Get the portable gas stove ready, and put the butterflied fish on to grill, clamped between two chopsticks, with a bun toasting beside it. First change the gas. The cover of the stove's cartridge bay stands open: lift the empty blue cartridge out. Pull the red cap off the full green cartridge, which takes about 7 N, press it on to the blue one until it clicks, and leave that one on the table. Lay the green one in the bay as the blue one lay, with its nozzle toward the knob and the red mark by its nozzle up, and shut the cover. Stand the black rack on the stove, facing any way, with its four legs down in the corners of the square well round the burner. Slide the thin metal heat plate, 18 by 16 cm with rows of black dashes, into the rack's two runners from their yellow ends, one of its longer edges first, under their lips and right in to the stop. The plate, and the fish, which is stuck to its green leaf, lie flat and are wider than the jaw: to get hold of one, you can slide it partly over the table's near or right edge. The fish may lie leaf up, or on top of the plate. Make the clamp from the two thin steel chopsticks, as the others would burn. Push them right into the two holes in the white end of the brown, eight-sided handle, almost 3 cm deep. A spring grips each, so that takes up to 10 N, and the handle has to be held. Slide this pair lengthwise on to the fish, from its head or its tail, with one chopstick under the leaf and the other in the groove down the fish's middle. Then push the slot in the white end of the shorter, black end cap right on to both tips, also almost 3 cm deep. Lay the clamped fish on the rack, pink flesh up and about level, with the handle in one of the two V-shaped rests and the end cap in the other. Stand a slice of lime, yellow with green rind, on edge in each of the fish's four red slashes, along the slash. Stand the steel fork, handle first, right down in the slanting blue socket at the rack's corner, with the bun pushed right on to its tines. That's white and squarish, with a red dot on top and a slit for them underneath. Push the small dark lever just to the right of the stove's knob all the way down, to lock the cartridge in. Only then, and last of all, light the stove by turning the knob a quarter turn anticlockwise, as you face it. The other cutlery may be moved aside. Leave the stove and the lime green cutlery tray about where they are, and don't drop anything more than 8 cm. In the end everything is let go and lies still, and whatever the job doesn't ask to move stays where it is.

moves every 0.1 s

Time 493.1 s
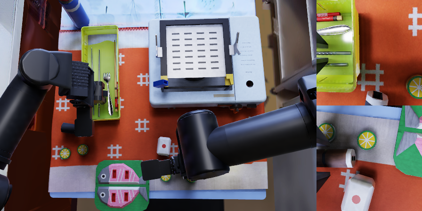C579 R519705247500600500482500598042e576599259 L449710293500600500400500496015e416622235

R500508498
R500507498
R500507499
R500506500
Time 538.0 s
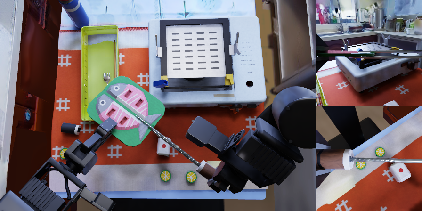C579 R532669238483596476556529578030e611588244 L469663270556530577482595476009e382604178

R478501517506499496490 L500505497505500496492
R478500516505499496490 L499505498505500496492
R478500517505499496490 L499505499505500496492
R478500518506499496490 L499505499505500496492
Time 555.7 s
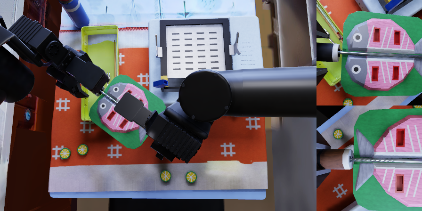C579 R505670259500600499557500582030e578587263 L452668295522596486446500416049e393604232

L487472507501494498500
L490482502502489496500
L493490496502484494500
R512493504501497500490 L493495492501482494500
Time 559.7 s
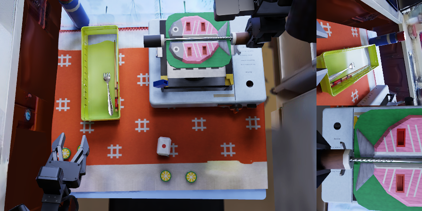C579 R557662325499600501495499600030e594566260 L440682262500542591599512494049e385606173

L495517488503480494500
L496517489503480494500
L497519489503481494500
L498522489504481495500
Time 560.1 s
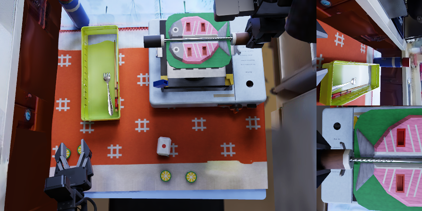C579 R557663325498600501495499600030e594566260 L437688258478538590597504522049e398617164

L499523493502487497500
L501522496500494498500
L499517500501497499500
L500515499
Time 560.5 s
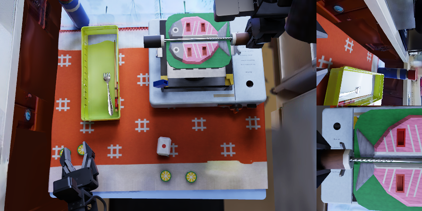C579 R557663325498600501495499600030e594566260 L437696256471538588595501531049e407624161

L501512499
L501509500500499500500
L501507500
L501506500
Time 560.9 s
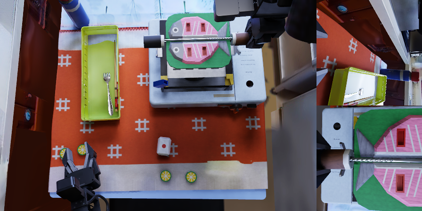C579 R557663325498600501495499600030e594566260 L437699256469538587594501533049e410626162

L500507499501499499500e510504497
L501507499e511505497
L500506499
L500503499
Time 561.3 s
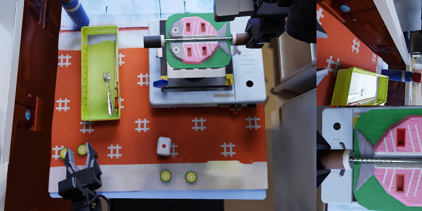C579 R557663325498600501495499600030e594566260 L437702256469537587594499534049e413627161

hold
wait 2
R500507500 L500504500
R500512500 L500506500
R500514500 L500506500
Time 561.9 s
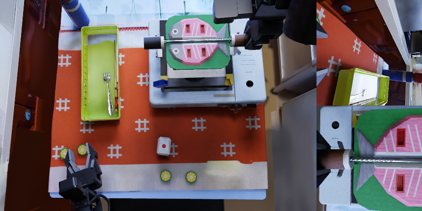C579 R557666325498600501495499600030e593568261 L437703256469537587594499534049e414628161

R500509500 L500504500
R501508500 L501505499
R501507500 L501506499
R500507500 L501506499
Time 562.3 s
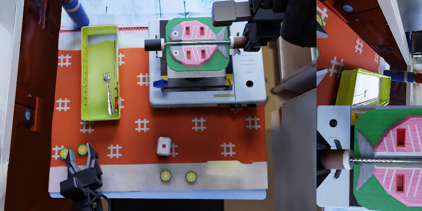C579 R557669325498600501496499600030e593570261 L437705256469537587594499534049e416629162

R500505500 L501504500
R500502500 L501504500
L501505500
L501507499
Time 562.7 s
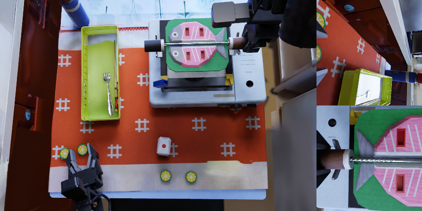C579 R557670325498600500495500600030e592570261 L437707256469537588594499534049e417630162

L501505499
L501502500
hold
hold
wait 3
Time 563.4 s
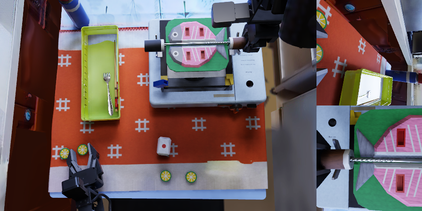C579 R557670325498600501495499600030e592570261 L437708256469537588594499534049e417630163

R500500500499500500514 L501501499499500500460
R500500500499500500514 L501501499499500500460
R500500500500500500513 L500501499500500500461
L500502499500500500468
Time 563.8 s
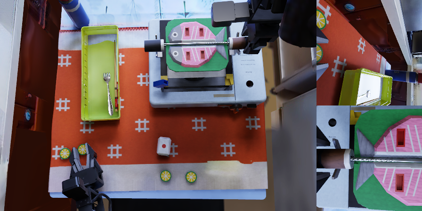C579 R557669325498600500495500600043e592570261 L437707256469537588594499534033e417630163

L500502499499500500468
L500502499499500500468
L499502498
L499502498
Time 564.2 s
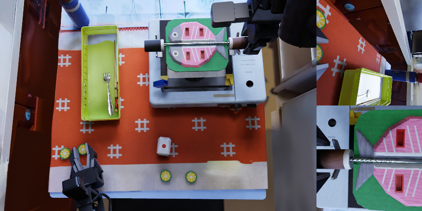C579 R557669325498600500495500600043e593569261 L437707256469537588594499534033e416629162

L499502498
L499502498
L499502498
L499502498
L499502498
L499502498
L499502498
R499478497501503500500 L501478500499500498490
R497456494502506501500 L502455501498500496490
R490458490505511502500 L508451506498502489490
R487473484507516503500 L512464509496504484490
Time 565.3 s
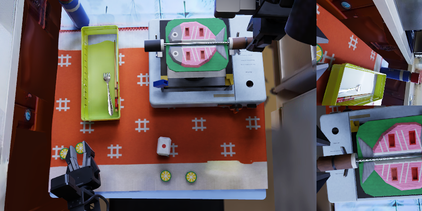C579 R555657321498600505509495599043e597564258 L440695257475544586594490533033e407623160

R485487474506516504500 L514472511496504482490
R484491472506516505500 L514475512496503482490e481485501
R483499467506514507500e522527486 L513478511497503483490e484487502
R482503466506512509500e523534483 L511479510497503484490
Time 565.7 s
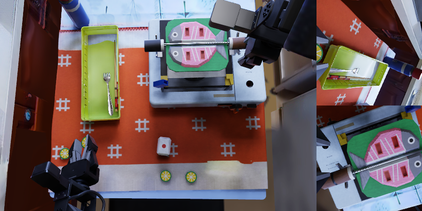C579 R550654311493598517532486594043e605569254 L446686261492555583590468530033e399617161

R486506471503509507500 L508485508498502489490
R487508472503508507500 L509484509498502490490
R486509470505509509500 L511485510496502488490
R488511468504508509500 L510482512497502489490
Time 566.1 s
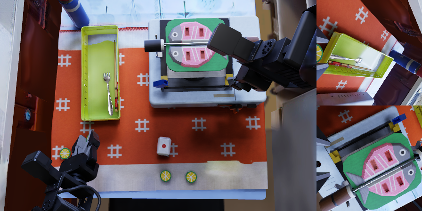C579 R545656299486596526545483588043e612579246 L450682264503560580584455530033e394614165

R487512468505507508500e518515479 L512481513496502490490
R486512466505508509500e518513477 L514481514495501489490
R488514464504507509500 L513479517495501490490
R489515464504507509500 L514480517494501491490
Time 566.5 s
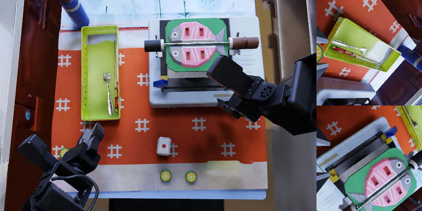C579 R539660288477590537557481580043e619585237 L456677268514567573577446534033e391613169

R487515463504507509500 L515479518494500491490e500507514
R487516461504507508500 L517479519493500491490e503510514
R493512474502504505500 L510485514497500495490
R493512473501503506500 L510483517497500496490
